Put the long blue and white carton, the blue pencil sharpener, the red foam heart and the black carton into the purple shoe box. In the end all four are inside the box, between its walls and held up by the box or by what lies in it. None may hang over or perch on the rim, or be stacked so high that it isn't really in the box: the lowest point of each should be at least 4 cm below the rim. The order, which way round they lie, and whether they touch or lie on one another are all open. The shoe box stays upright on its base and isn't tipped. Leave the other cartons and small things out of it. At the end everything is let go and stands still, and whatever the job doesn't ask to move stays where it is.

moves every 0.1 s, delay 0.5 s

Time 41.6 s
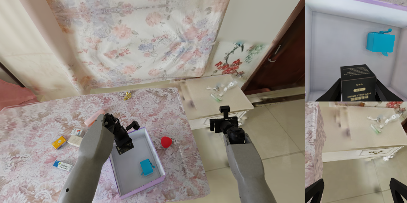C553 R594689360511564576599484500089e581654210 L468697326533594488545473415040e434650226 E500553

L505514465
L506515464e494496470
L503522469e496496474
L499527474
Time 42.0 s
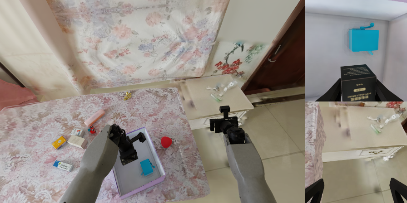C553 R594689360511564576599484500089e581654210 L474702312530594485539473412040e430650215 E500553

L495532483
L496534489
L501522493
L502517497
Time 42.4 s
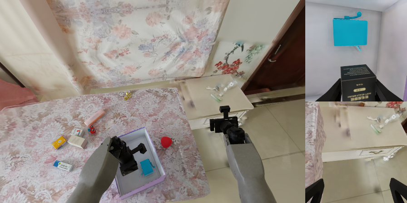C553 R594689360511564576599484500089e581654210 L477707299530594485538473412040e430649205 E500553

L500516499
L500517500
L500513499
L500509500
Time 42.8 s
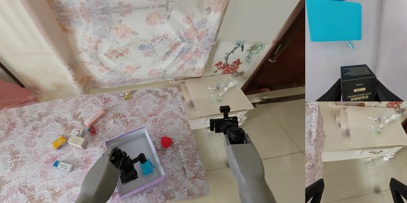C553 R594689360511564576599484500089e581654210 L474720294529594484539473412040e431649200 E500553

L499508501
L499508502
L500506502
L499506501
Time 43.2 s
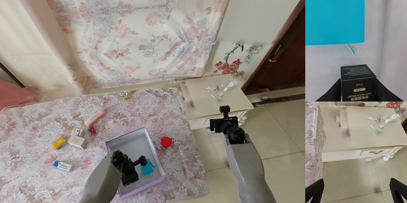C553 R594689360511564576599484500089e581654210 L475726293529594484538473412040e434650200 E500553

L499506501
L499505501e508502500
L499503501500500500524e508502500
L500502501500500500524
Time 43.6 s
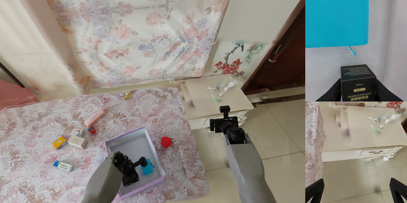C553 R594689360511564576599484500089e581654210 L475729293529594484538473412040e435650200 E500553

L501501500500500500518
hold
hold
hold
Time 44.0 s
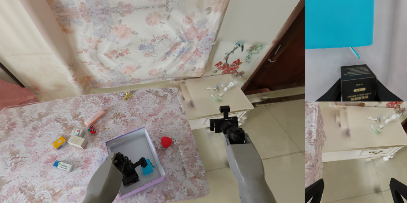C553 R594689360511564576599484500089e581654210 L474730294529595485539474411045e436650200 E500553

L499490500
L499480500
L497464501500501501500
L492454502501503502500
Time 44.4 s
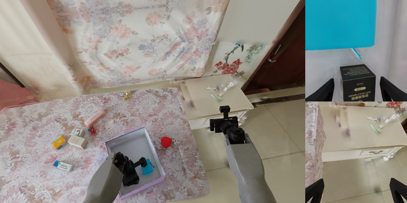C553 R594689360511564576599484500089e581654210 L475731294529594484538473412062e437651200 E500553

L486449503503505503500
L483449502503506503500
L476457501503507504500
L469465503504508504500e453482507
L463477505504508504500e452480508
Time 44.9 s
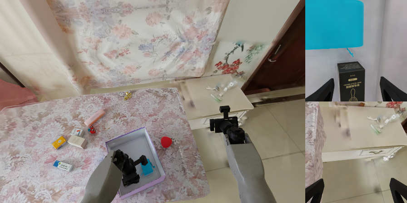C553 R594689360511564576599484500089e581654210 L475719294530594484538473411062e433649200 E500553

L458485504503508504500
L456491506503508505500
L459494506503507504500e464479506
L462497505502507503500e461476507
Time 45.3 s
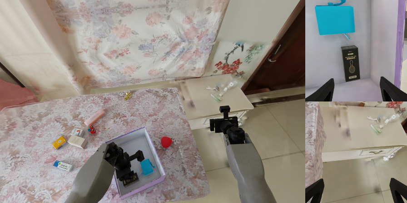C553 R594689360511564576599484500089e581654210 L469701296526596486530478407062e421645201 E500553

L457499503502507504500
L454500506503507505500
L458501505503506504500e469476504
L462503502501506503500e468474505
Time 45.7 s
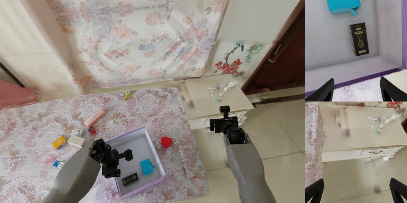C553 R594689360511564576599484500089e581654210 L455696298521597488521483404062e407638203 E500553

L457502501501507504500
L454502505503507504500
L458502505503507503500
L461505502501507503500e480480503
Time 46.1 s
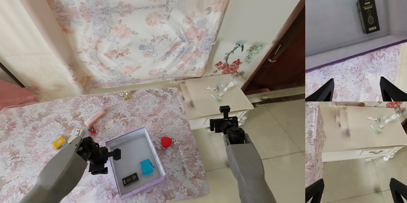C553 R594689360511564576599484500089e581654210 L441696301517598490513488402062e396631205 E500553

L461505503501507504500e480480504
L457503505502507504500
L459503505503506504500
L460504504502506503500
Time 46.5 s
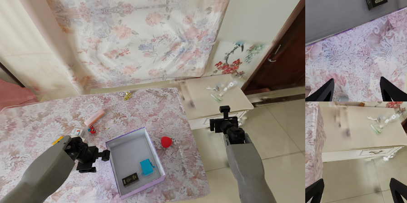C553 R594689360511564576599484500089e581654210 L426697303512599492503491400062e387623206 E500553

L460506502502507503500
L459506504502507503500
L459506504502506504500
L460507505502506504500
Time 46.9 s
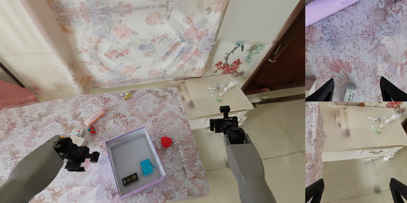C553 R594689360511564576599484500089e581654210 L412699305508599494494495400062e382617207 E500553

L460507505502506503500
L461509505502505503500
L461510505502504503500
L463512506501503502500
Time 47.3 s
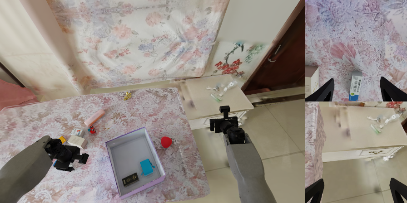C553 R594689360511564576599484500089e581654210 L398702307505600496484497401062e378613207 E500553

L467514504501503502500
L478509504
L484509503
L486510503
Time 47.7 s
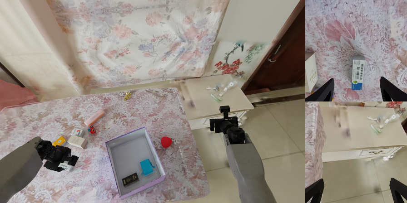C553 R594689360511564576599484500089e581654210 L383706309502600500477500403062e376611209 E500553

L487510504
L490509501
L494508501
L496508501
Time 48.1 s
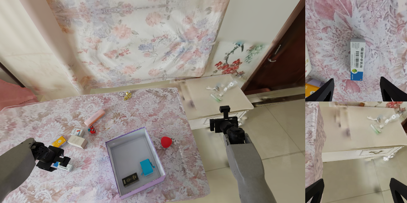C553 R594689360511564576599484500089e581654210 L373711310500600500475500403062e376612211 E500553

L497508501
L497507501
L499507501
L499507501
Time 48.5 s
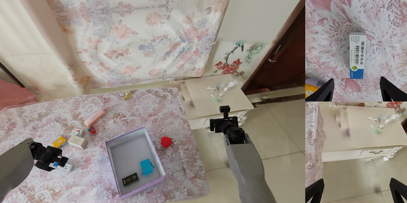C553 R594689360511564576599484500089e581654210 L369714311500600501475500403062e377613213 E500553

L500506500
L500503500
hold
hold
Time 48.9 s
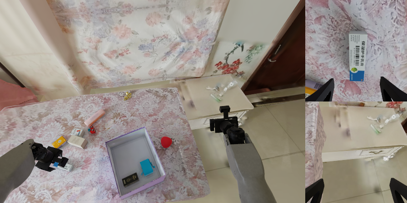C553 R594689360511564576599484500089e581654210 L368717311500600501475500403062e379614214 E500553

hold
L499506500500501500500
L499511500
L500520499500502500500
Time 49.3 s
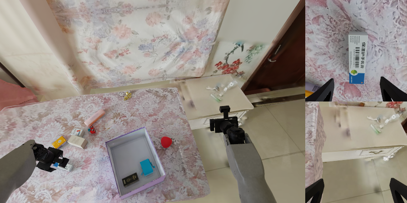C553 R594689360511564576599484500089e581654210 L368719311500600500475500403062e379615215 E500553

L501524499
L502520499499502499500
L502515501
L500512503
L499511503
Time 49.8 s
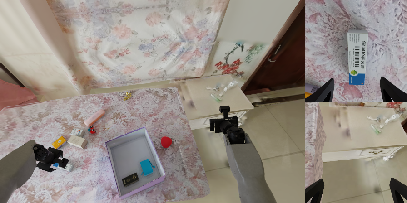C553 R594689360511564576599484500089e581654210 L367722312499600501473501404062e381617216 E500553

L501508500
L502507500
L501506500
L500507500
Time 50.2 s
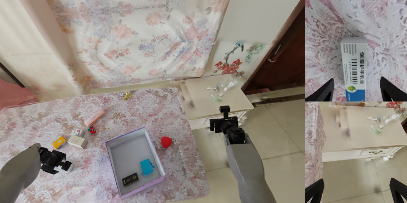C553 R594689360511564576599484500089e581654210 L368729311500600500471500404062e383620218 E500553

L501507500500500500493
L501507500500500500493
L501505500500500500486
L501503500500500500486
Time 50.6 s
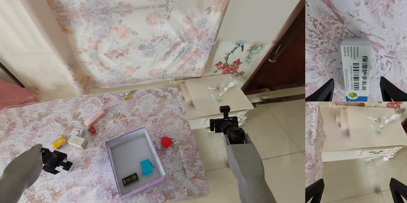C553 R594689360511564576599484500089e581654210 L367732311500600500471500404062e385622220 E500553

L500502500500500500486
L500501500500500500486
L501501500500500500486
L501500500500500500486
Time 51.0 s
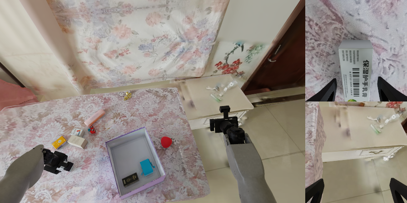C553 R594689360511564576599484500089e581654210 L367735311500600500472500404051e386623221 E500553

L501500500500500500486
L501500500500500500486
L501501500500500500493
L501500500500500500493
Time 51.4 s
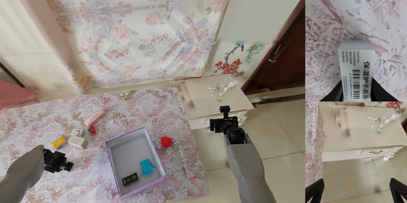C553 R594689360511564576599484500089e581654210 L367735311500600500472500404031e387623221 E500553

L502490500500500500493
L503480500
L509465502
L508454502
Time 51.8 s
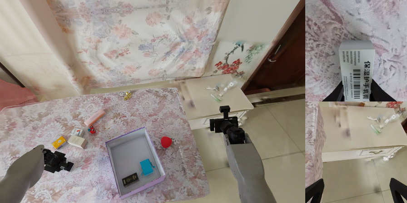C553 R594689360511564576599484500089e581654210 L367735311500600500472500404030e387623221 E500553

L516453505501502501490
L523459505500504501490
L527468504499505500490
L527474504499506499490
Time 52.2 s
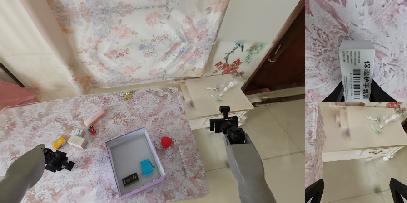C553 R594689360511564576599484500089e581654210 L371730311501600500472500404030e384621218 E500553

L527478504500508500490
L528479505500509500490
L529481507499509500490
L531485506499509500490
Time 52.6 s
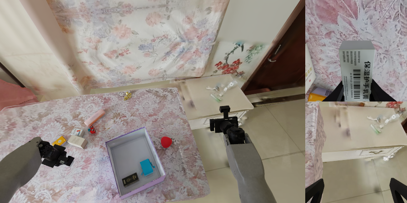C553 R594689360511564576599484500089e581654210 L379713314500600500468500405030e379615215 E500553

L534486509500510500490
L534486509500510500490
L536488509500510499490
L537490509500510499490
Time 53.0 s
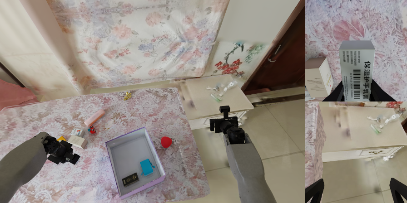C553 R594689360511564576599484500089e581654210 L391706314501600498458499409030e378613215 E500553

L537491509500510499490
L538491509501510499490
L538492509501510499490
L537493508500510499490
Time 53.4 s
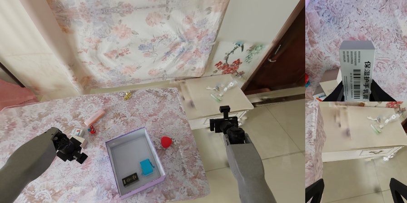C553 R594689360511564576599484500089e581654210 L403701317500600497447498416030e379615218 E500553

L538494509501509499490
L538493510501509499490
L538494509501510499490e510508515
L538495509501510499490e510507516
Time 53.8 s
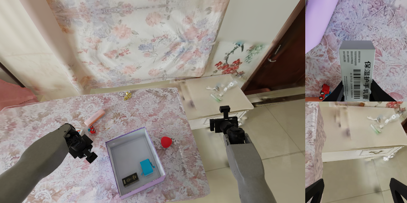C553 R594689360511564576599484500089e581654210 L417699319501600497435498424029e382618221 E500553

L536494510502510500490
L537494511502510500490
L539495510502510499490
L540498509502510499490
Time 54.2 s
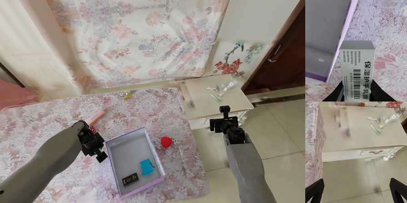C553 R594689360511564576599484500089e581654210 L432698320501600496426498433030e387622226 E500553

L538499509501509500490
L537500509501509500490e514507520
L538501511502508499490e515506521
L535502513502507500490
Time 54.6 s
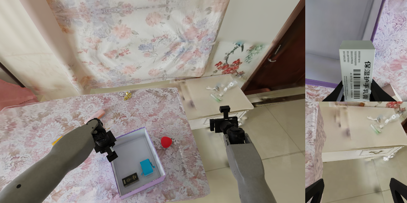C553 R594689360511564576599484500089e581654210 L446696323501600498417499444030e392626232 E500553

L531507515501505500490
L534513512501504499490
L526523509
L517529509e517507512
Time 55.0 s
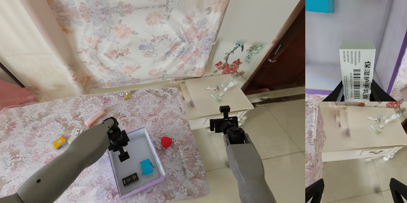C553 R594689360511564576599484500089e581654210 L462697325501600499410500456030e399631238 E500553

L507535507e514505510
L502535506
L499533508
L503532505
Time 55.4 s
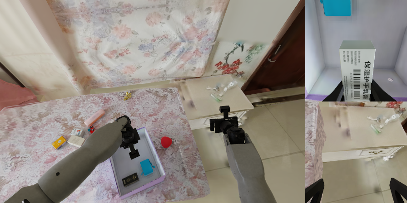C553 R594689360511564576599484500089e581654210 L473702330501600502408502460030e406634243 E500553

L503522501
L503518500
L501518501
L501517502
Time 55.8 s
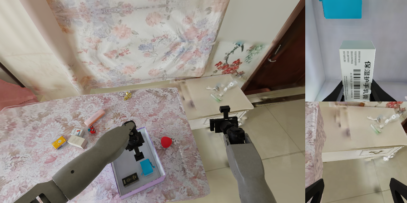C553 R594689360511564576599484500089e581654210 L474716332501600501408501460030e412637245 E500553

L500513500
L501510499
L501508501
L501508501
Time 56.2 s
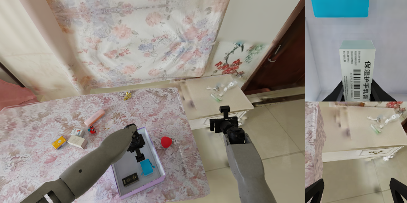C553 R594689360511564576599484500089e581654210 L475725333501600501408501460030e416639246 E500553

L501507500
L501507500
L501507500
L501506500
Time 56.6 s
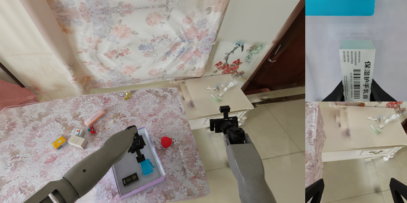C553 R594689360511564576599484500089e581654210 L475729333501600501408501460030e417639247 E500553

L501503500500500500520
L500502500500500500520
L500501500500500500515
hold
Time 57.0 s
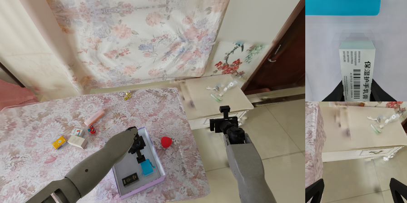C553 R594689360511564576599484500089e581654210 L475732333501600501408501460030e419640247 E500553

hold
hold
L501491500
L501482500
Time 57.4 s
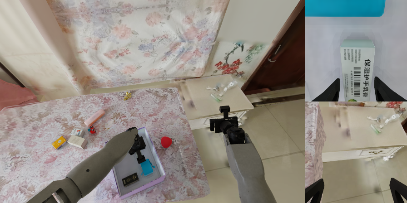C553 R594689360511564576599484500089e581654210 L475733333501600501408501460048e419640247 E500553

L501466500
L499454502
L498448504501500500505
L500448504501499500505
L510454504500499500517
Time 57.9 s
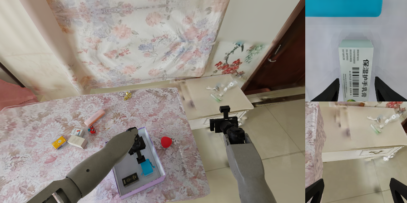C553 R594689360511564576599484500089e581654210 L476732332500600500408500460048e419640247 E500553

L518459506500499500515
L526469510501499500521
L533476511501499499514
L537483511501499498519e516499522
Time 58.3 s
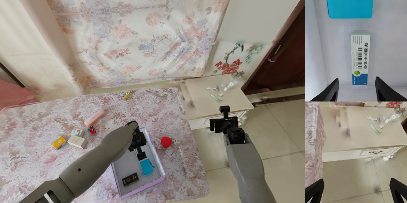C553 R594689360511564576599484500089e581654210 L477715332500600500408500461050e415638247 E500553

L538486510500500498513e516497525
L535489512500500500509
L534490515
L537495513
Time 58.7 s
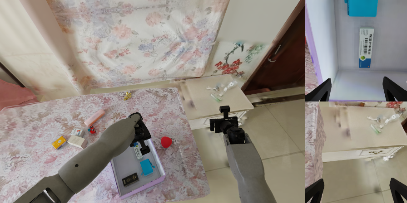C553 R594689360511564576599484500089e581654210 L484700335499600500409499459076e417637252 E500553

L539500509e523497522
L536508509500499499500e522496521
L532513510
L525517513
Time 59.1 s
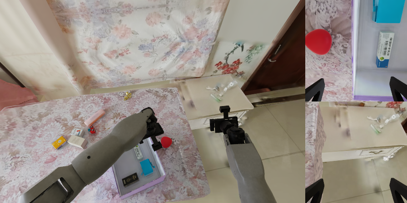C553 R594689360511564576599484500089e581654210 L499696339500600500409500458089e425637259 E500553

L523521508
L516516502
L510515500e508498506
L506516501e505497506
